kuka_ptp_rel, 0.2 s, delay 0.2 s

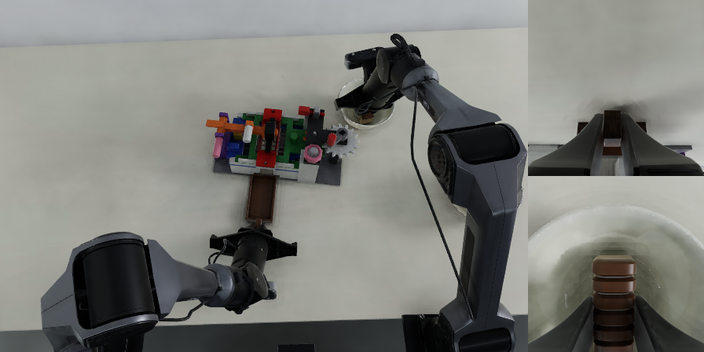R joints 10 131 -97 1 48 -3, 486 -222 38, 22 4 -98, 20 -98 1, 28. L joints -73 113 -41 86 37 34, 212 27 17, 63 -9 -77, 13 99 -1, 12. Camera -17 -1 830, 40 1 -92, -2 -100 -2

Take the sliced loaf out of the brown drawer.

R: PTP_REL {A1 0.03, A2 0.04, A3 -0.08, A4 -0.01, A5 0.00, A6 0.05}
R: GRIP(22.9)
L: PTP_REL {A1 -0.13, A2 -0.06, A3 0.05, A4 -0.13, A5 0.06, A6 0.02}
L: GRIP(0.0)
